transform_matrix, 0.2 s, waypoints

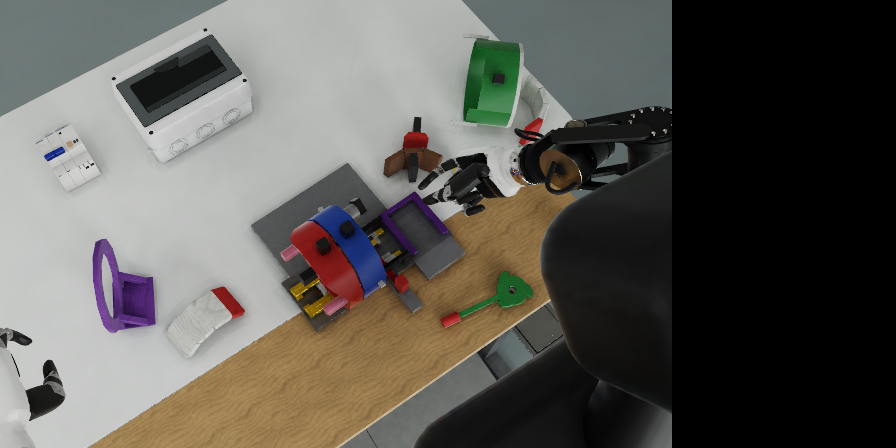R 404 -138 158, 48 88 0, 73 -40 -55, 34, tips -112 112 152, -125 169 165, -106 114 121, -122 112 104, -143 110 95. L 416 408 291, 46 -64 -61, 88 24 42, 27, tips 48 113 187, 51 176 197, 52 125 145, 71 130 131, 93 133 126. Camera 27 244 1173, 36 -22 -91, -52 -85 0
right matrix: 0.485 0.729 0.482 0.404 -0.265 -0.403 0.876 -0.138 0.833 -0.553 -0.003 0.158; gripper: 0.034; thumb: -0.112 0.112 0.152; index: -0.125 0.169 0.165; middle: -0.106 0.114 0.121; ring: -0.122 0.112 0.104; little: -0.143 0.110 0.095
left matrix: 0.118 0.878 0.465 0.416 0.732 0.239 -0.638 0.408 -0.671 0.415 -0.614 0.291; gripper: 0.027; thumb: 0.048 0.113 0.187; index: 0.051 0.176 0.197; middle: 0.052 0.125 0.145; ring: 0.071 0.130 0.131; little: 0.093 0.133 0.126

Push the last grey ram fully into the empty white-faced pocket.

right matrix: 0.440 0.818 0.371 0.417 0.005 -0.416 0.909 -0.171 0.898 -0.398 -0.187 0.144; gripper: 0.040
left matrix: 0.118 0.878 0.464 0.416 0.732 0.239 -0.638 0.408 -0.671 0.415 -0.614 0.291; gripper: 0.030
